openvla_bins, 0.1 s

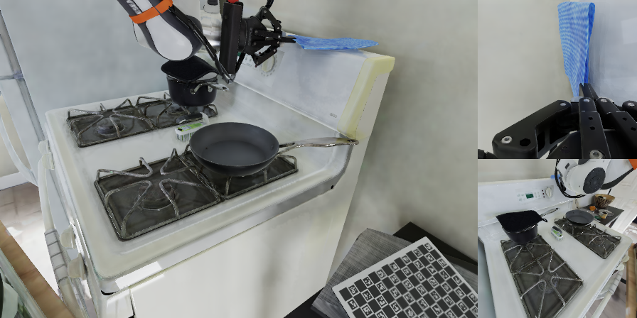R 121 -284 702, 97 -1 22, -12 83 55, 1. Camera 415, 3 -85 -53

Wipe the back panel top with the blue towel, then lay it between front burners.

120 122 138 128 128 128 1
